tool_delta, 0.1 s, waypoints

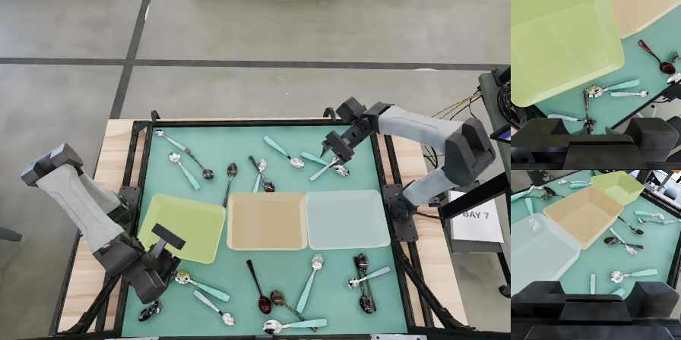R 239 925 464, -60 73 -33, -61 -15 78, 44. L -274 899 65, 21 98 1, 83 -17 -53, 36. Camera 1019, -1 91 42, 100 1 0

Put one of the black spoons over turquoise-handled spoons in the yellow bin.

R498496501501500501501 L493487520505503498501
